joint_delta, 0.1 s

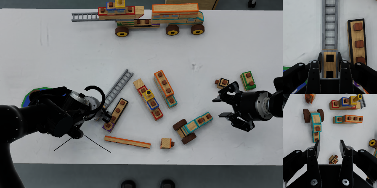R joints 132 -28 -87 101 53 33 -10, 342 -211 191, 17 42 -89, 85 39 35, 46. L joints -89 19 38 -82 -127 22 -14, 379 165 22, 21 -14 -97, -58 -81 -1, 32. Camera 166 21 1005, 26 0 -97, -1 -100 0

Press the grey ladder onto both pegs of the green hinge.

R500500500500500500500499 L498504501496506497508468
